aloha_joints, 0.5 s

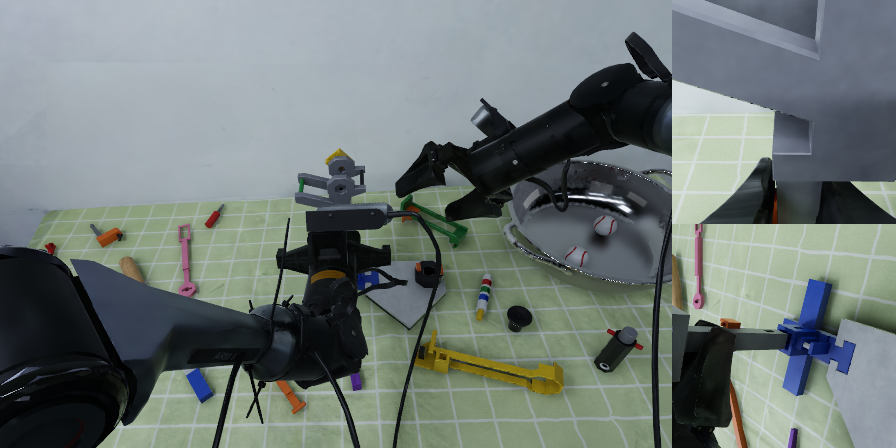R joints 7 113 -88 53 61 -26, 432 -92 170, 18 72 -67, 22 -70 -68, 100. L joints -49 116 -58 -61 -54 30, 426 39 130, 96 -4 -26, -3 -100 1, 16. Camera 13 14 547, 71 4 -70, 0 -100 -7
[-0.863, 2.019, -1.008, -1.069, -0.939, 0.521, 0.16, 0.115, 1.975, -1.532, 0.917, 1.057, -0.448, 0.99]

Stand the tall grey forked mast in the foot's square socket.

[-0.862, 2.040, -0.997, -1.042, -0.952, 0.490, 0.00, 0.115, 1.975, -1.532, 0.918, 1.057, -0.448, 1.00]
